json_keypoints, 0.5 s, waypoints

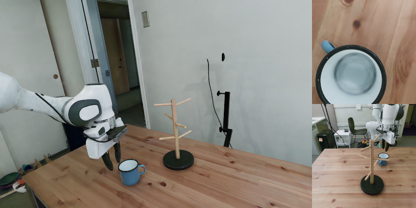R 459 21 117, 3 -1 -100, -97 -24 -2, 46. Camera 64 -542 542, 76 59 -28, 58 -80 -12
{"arm": {"points": [456.0, 22.0, 236.7, 490.7, 29.2, 117.5, 427.2, 13.2, 116.0]}}

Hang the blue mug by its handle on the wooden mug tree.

{"arm": {"points": [473.9, 23.8, 238.9, 506.4, 21.2, 118.9, 441.8, 26.9, 118.8]}}
